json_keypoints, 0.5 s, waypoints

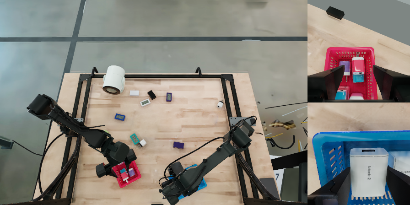R -265 -112 47, 0 0 -100, 39 -92 0, 37. L -225 170 89, -56 -28 -78, -45 89 0, 53. Camera -292 21 1027, 43 0 -91, 0 -100 0
{"right": {"points": [-265.0, -112.2, 167.1, -275.9, -86.0, 47.0, -253.7, -138.9, 47.1]}, "left": {"points": [-157.5, 203.7, 182.7, -241.5, 202.6, 89.5, -208.6, 137.2, 89.4]}}

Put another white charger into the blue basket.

{"right": {"points": [-264.8, -112.3, 157.1, -278.7, -78.9, 37.1, -250.9, -146.0, 37.1]}, "left": {"points": [-157.8, 203.1, 183.0, -242.1, 202.7, 89.9, -208.9, 136.7, 89.5]}}
